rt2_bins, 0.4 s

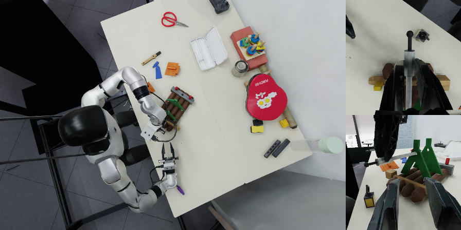R 225 -124 99, 25 96 9, 97 -25 0, 29. L 201 -34 115, -24 -16 -96, -55 84 -1, 12. Camera 240 -160 1040, 7 17 -98, 93 -37 0

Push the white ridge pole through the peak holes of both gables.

0 128 128 128 128 128 128 164 131 129 128 127 129 128 255
